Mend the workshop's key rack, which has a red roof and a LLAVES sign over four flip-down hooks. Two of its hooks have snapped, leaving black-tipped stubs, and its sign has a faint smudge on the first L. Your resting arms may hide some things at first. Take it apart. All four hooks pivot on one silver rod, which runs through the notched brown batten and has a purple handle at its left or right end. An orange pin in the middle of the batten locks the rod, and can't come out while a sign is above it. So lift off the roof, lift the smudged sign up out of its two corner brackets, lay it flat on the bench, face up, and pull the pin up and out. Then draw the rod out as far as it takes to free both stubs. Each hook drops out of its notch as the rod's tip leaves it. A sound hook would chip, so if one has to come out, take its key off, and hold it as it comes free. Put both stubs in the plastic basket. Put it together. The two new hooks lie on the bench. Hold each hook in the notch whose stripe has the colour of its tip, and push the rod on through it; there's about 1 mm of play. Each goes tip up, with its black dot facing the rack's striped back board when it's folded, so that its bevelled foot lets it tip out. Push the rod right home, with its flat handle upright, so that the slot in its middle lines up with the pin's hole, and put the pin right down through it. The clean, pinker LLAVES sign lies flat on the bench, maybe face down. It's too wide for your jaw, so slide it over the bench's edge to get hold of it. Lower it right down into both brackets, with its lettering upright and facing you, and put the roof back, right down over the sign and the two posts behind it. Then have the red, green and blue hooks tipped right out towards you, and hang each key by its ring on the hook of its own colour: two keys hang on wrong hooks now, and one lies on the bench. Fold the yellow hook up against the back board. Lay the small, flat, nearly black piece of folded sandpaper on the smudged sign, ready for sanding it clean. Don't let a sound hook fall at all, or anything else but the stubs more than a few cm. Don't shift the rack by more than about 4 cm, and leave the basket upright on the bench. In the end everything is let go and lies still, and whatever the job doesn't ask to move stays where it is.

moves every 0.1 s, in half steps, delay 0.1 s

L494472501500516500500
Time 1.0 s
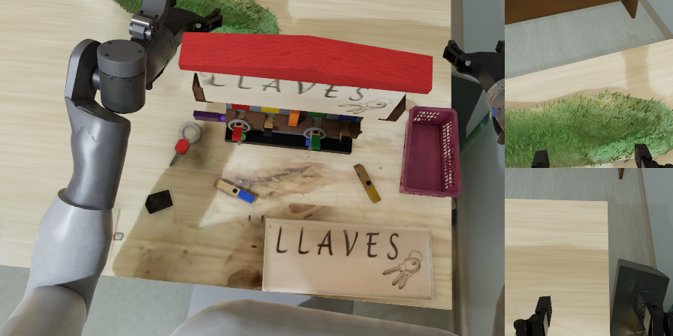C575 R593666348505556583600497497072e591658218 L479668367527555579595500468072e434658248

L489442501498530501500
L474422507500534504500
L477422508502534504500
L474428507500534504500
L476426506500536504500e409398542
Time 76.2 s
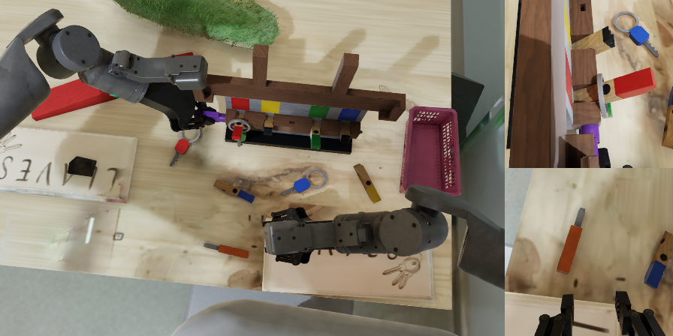C575 R510692273433574505485480597035e624618238 L486686322570571492490499401010e398612264

R538468529518472479500
R537470530519472481500
R535472531519470481500
R535474531518470479500
R532474535520472478500
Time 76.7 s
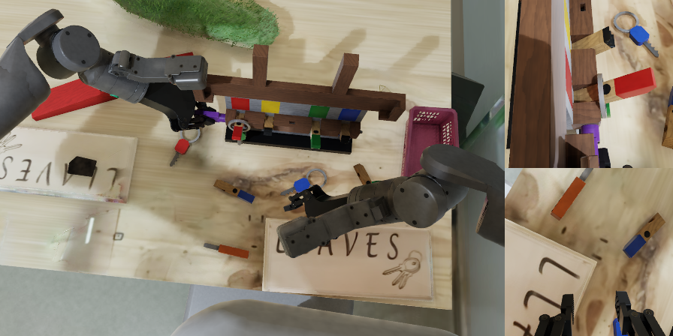C575 R520686280448585502456471585035e623608244 L486686322570571492490499401010e398612264

R530476534519472476500
R527478533517472477500e486476525
R525480534518472479500e487478523
R523480535518474479500
R523482535517472477500
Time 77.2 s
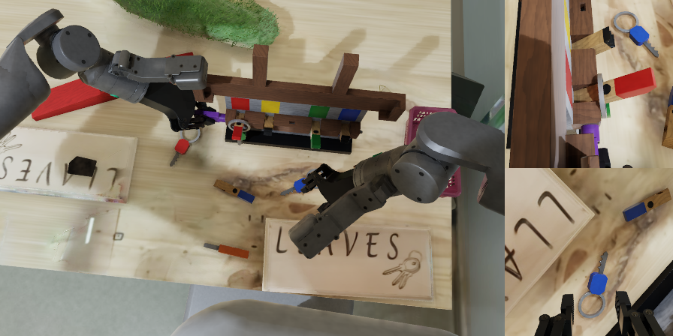C575 R528681288466594505431471566035e620600250 L486686322570571492490499401010e398612264

R522484533517472477500
R521484534517472477500
R521486534517472477500
R519486535517472477500
R519488535517474477500e473452526
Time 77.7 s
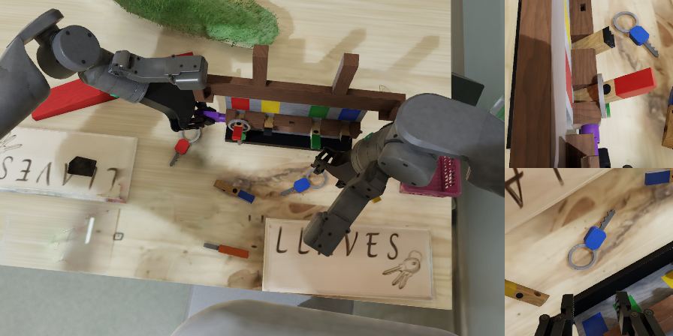C575 R534678296483598513412479542035e615593256 L486686322570571492490499401010e398612264

R517486536517472477500e472448524
R519486535517474477500
R515488528515480481500
R511492521510484485500
R506496511505490493500e484466509
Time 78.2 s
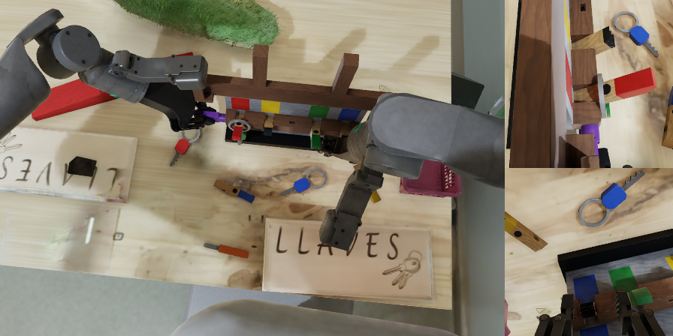C575 R538676304497597524403491522035e610584260 L486686322570571492490499401010e398612264

R505496509505492493500e483464507
R509492513506490490500
R508492514506488490500
R508494514507490492500
R507496512507490492500
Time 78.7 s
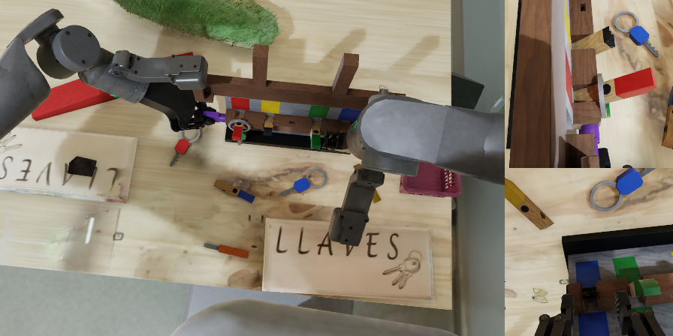C575 R539675307501596529401497514035e607579262 L486686322570571492490499401010e398612264

R504496507503492494500e484470504
Re486474503
R501496502
hold
hold
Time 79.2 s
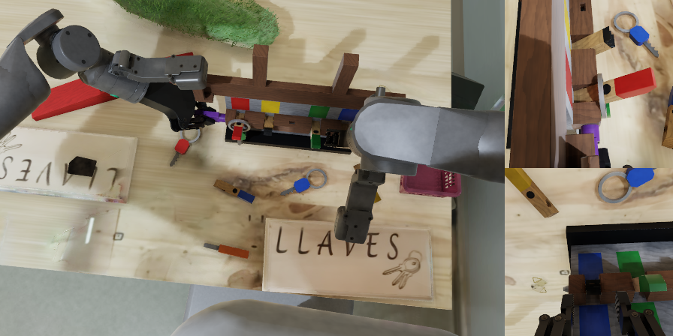C575 R540675308503595530401500510035e605576263 L486686322570571492490499401010e398612264

hold
R500512504
R500522509
R503524510
R501514506
R501512506
R501514506
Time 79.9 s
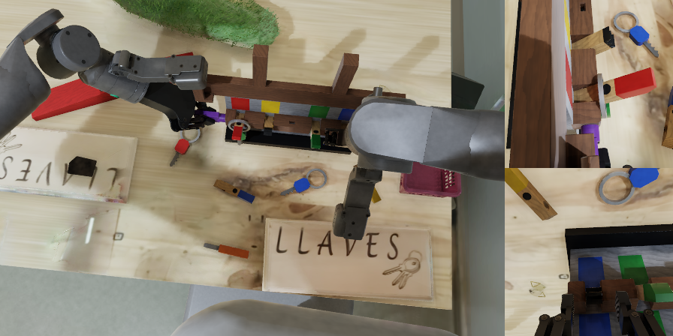C575 R540679310503595530401500510035e604578264 L486686322570571492490499401010e398612264

R501516506e489498506
R501514506e489498506
R502512508
R501510506
R501508502502502499472
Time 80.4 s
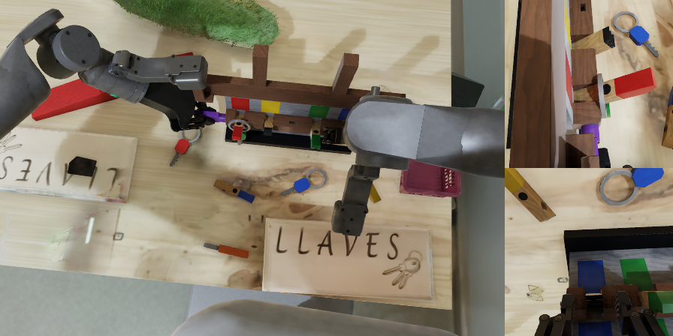C575 R540682311503595530401500510035e602578265 L486686322570571492490499401010e398612264

R500502500502502499472
R499502498500500500481
R499502498500498500494
R499502498500498500494
R499500498500500500494
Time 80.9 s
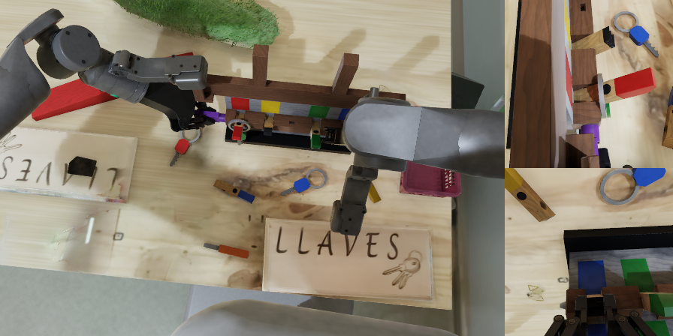C575 R540682312503595531401500510014e602579265 L486686322570571492490499401010e398611264

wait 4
L480500501
L460500506
L447502508
L454500507
L460500506
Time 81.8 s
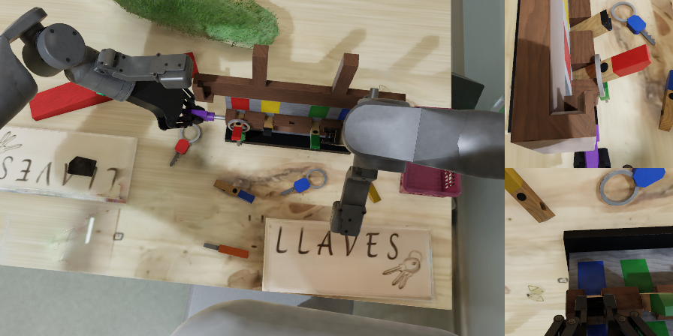C575 R540682312503595531401500511014e602579265 L479686323571570492489499401010e397611263

L475500504
L480500504
L480500504
L477500503
L479500502
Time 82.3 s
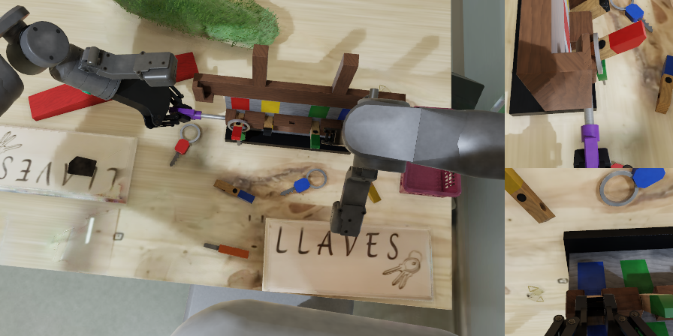C575 R540682311503595531401500511014e602579265 L475686324571570492489499401010e396610261

L477500503
L480500504
L484500504
L488500502
L490500503
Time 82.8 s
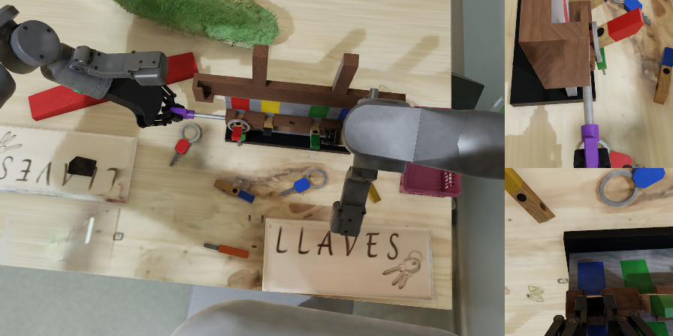C575 R540682311503595531401500511014e602579265 L472686324571570492489499401010e395610261

L492500502
L492500502
L494500501
L495500503
hold
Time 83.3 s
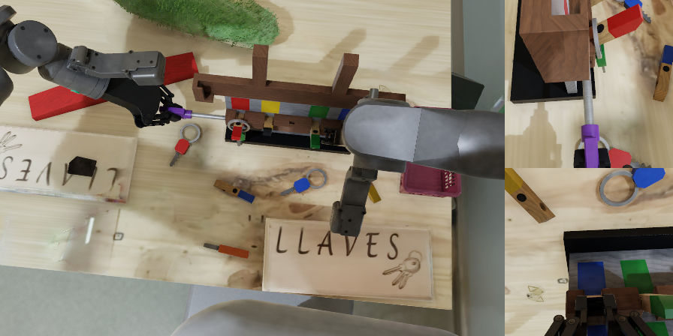C575 R540682311503595531401500511014e602579265 L471686324570571492489499401010e395609260

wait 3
R499498485
R496496468
R495496457
R497496456
R524498455490496498490
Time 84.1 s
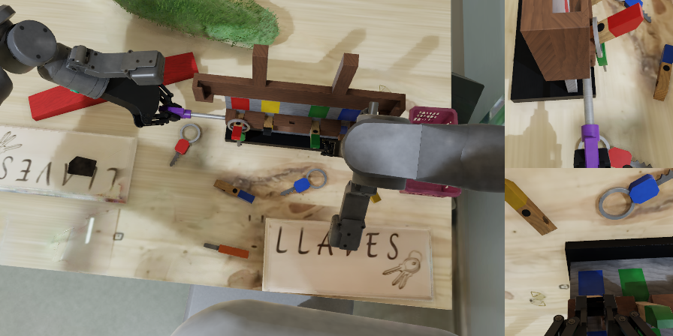C575 R539681304503595531401500511014e605578263 L471686324570571492490499401010e395609260

R552500456480492497490
R563498462478494496490
R568498479483492498490
R572500498488490499490
R576500507490492498490
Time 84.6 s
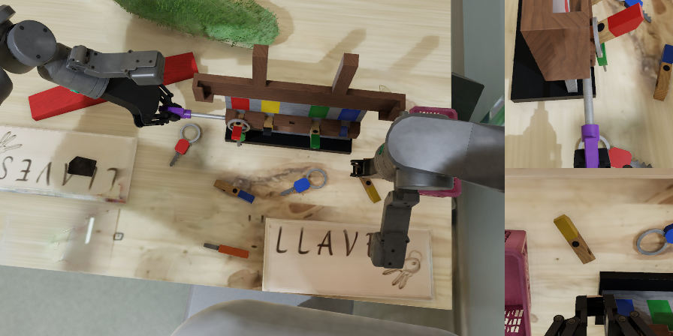C575 R554681297503599516400503501014e613575256 L471686324570571492490499401010e395609260

R571500519496492500490
R570500533498492501490
R569502536498494501490
R566502539501494502490
R565502540501492502490
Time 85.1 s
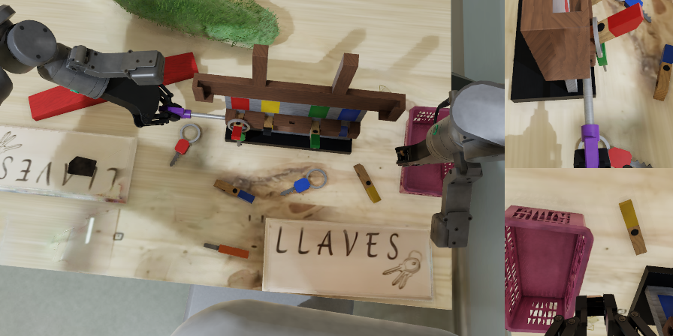C575 R570681304500599513400502492014e620576249 L471686324570571492490499401010e395609260

R565502540501492502490e523522479
R564514538501494502490e519530485
R555526534500494504490
R546528527
R526534515
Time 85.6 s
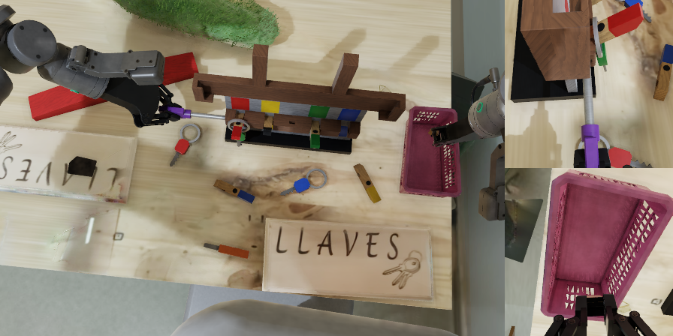C575 R585685313498599514401500485014e623581246 L471686324570571492490499401010e395609260

R507536505
R497536499
R499530498
R501526497
R502520499
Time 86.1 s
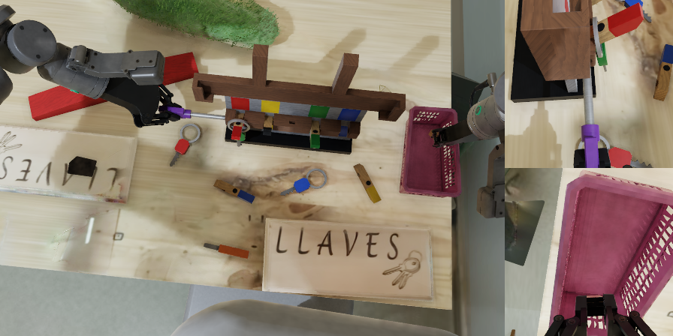C575 R586692313497599514401499485014e623584248 L471686324570571492490499401010e395609260

R502518499
R500518500
R501518497
R502516499
R502510499500498500520
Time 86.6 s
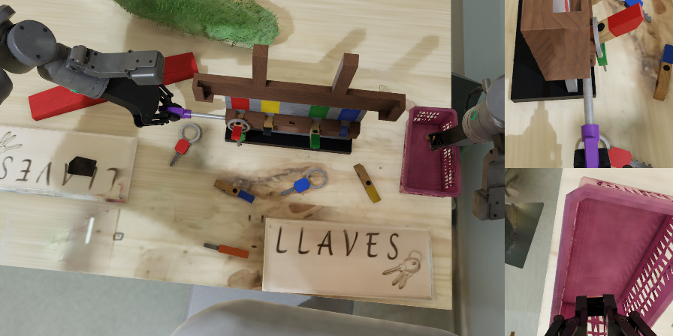C575 R586696313497599514401499485014e622586249 L471686324570571492490499401010e395609260

R500504500500498500520
R500502500500500500516
hold
hold
hold
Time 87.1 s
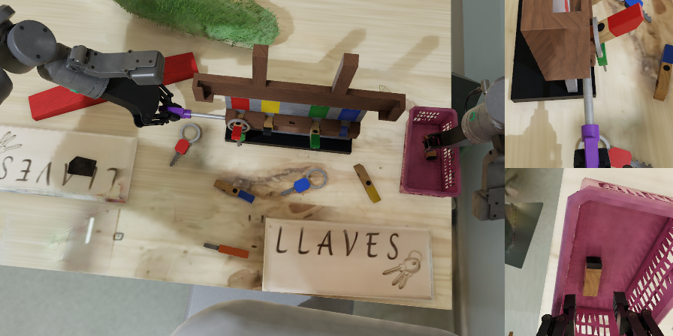C575 R586697313497599514401499484031e622585248 L471686324570571492490499401010e395609260

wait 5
R500466500
R500430500
R472438495504502498500
R444466485504506495500
R429484474503506496500
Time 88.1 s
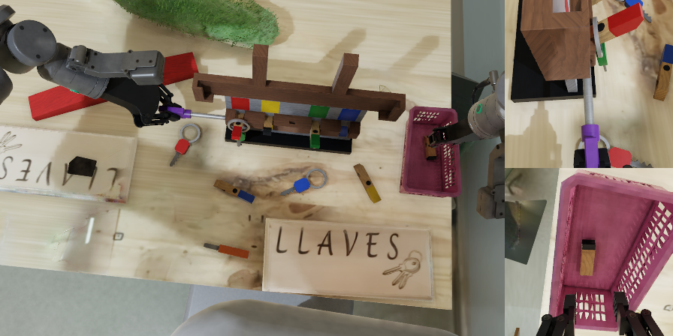C575 R581688311500599514401502488031e622582248 L471686324570571492490499401010e395609260

R429482477503504496500
R429482477504504495500
R429482477505504497500
R430484476504506498500
R430482476503506496500
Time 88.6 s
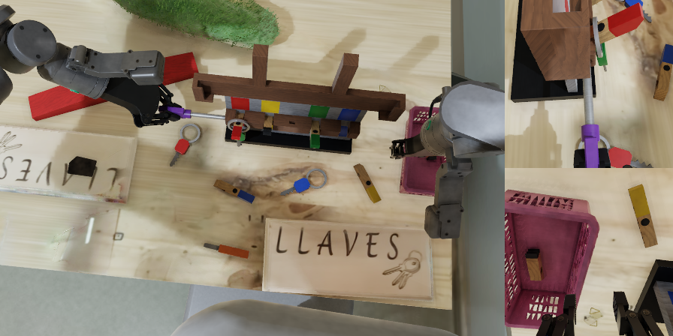C575 R565684305505598517400505496031e617579253 L471686324570571492490499401010e395609260

R430482476503504496500
R428482480502504499500e465500532
R428480484502506499500
R428482484500506500500
R426478494495506503500
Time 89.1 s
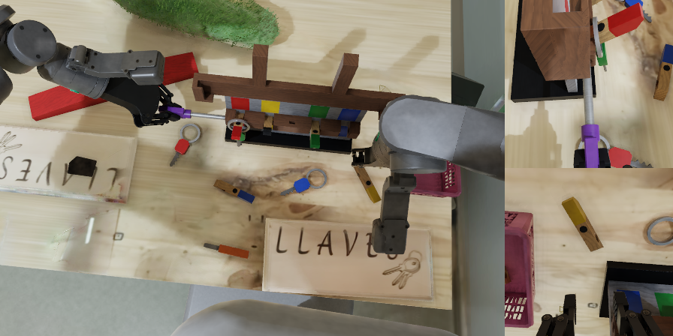C575 R548680300508598517400508503031e608578261 L471686324570571492490499401010e395609260

R428474505491506505500e440476532
R435472514491508505500e442468527
R464480513
R475484516496502502500
R472484515492504506500
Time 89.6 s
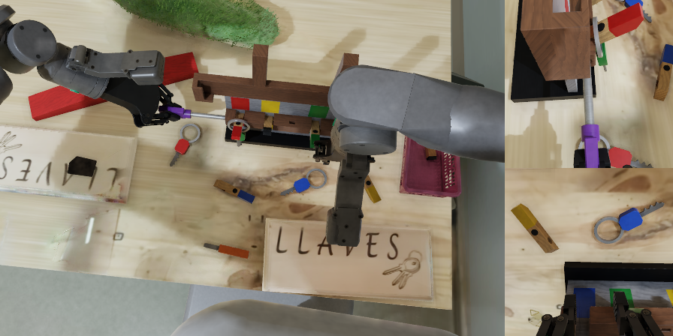C575 R535675301506599509400505507031e597574267 L471686324570571492490499401010e395609260

R469482519492504506500e470478507
R478486514494502506500e470472507
R486488517498500501500
R489490513496502502500
R486492508
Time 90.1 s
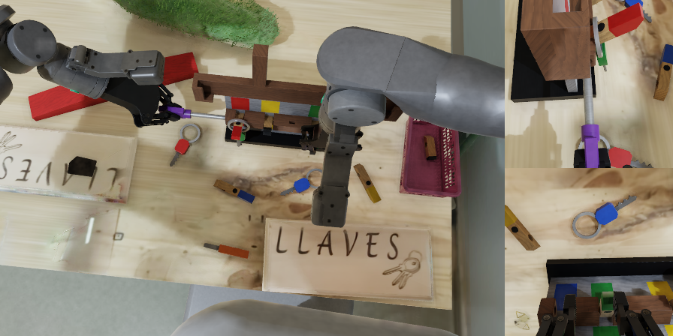C575 R530672304502600503400502509031e592571268 L471686324570571492490499401010e395609260

R486492508497502504500e483484502
R485492506e480482501
R492490511498500501500
R496494505
R499498503
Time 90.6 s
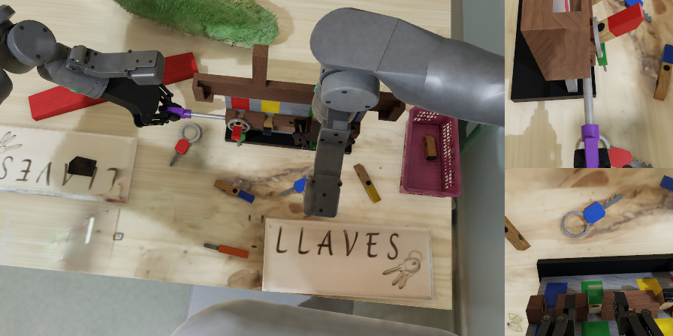C575 R527671305500600500401500511031e589570269 L471686324570571492490499401010e395609260

hold
hold
R498510505
R498520510
R499524512
R501516506
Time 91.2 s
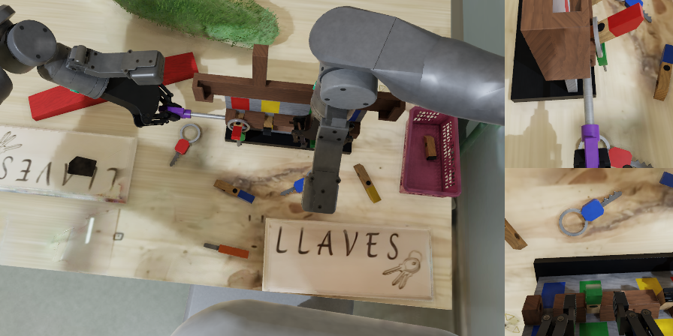C575 R527674307500600500401500510031e588571270 L471686324570571492490499401010e395609260

R500512504
R501512506
R501516506
R501516506
R501516506e490502503
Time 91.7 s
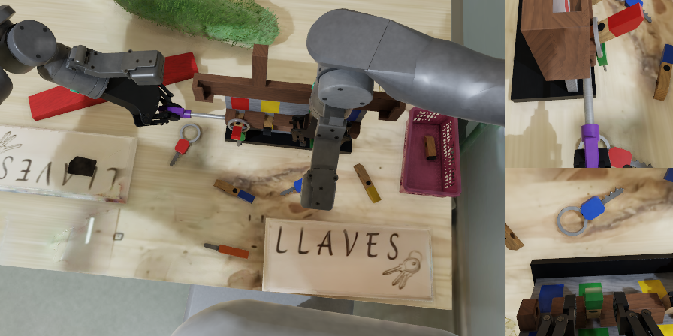C575 R527677308500600500401500510031e587573270 L471686324570571492490499401010e395609260

R503512505
R504504503500502500475
R501500502500502500475
R501500502500500500484
R501500502500500500495
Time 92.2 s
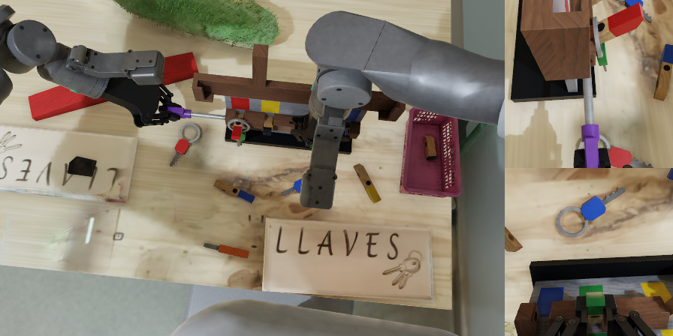C575 R527678309500600500401500511013e586573271 L471686324570571492490499401010e395609260

R501500502500500500495
R501500502500500500494
hold
hold
hold
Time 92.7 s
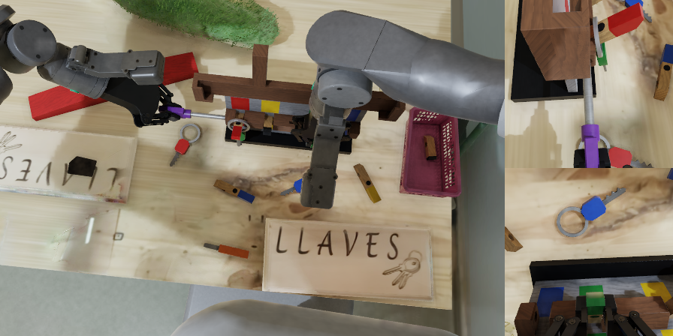C575 R527678309500600500401500511013e586573271 L471686324570571492490499401010e395609260

hold
L482500501
L465500503
L457500505
L465500503
L473500501
L486500499
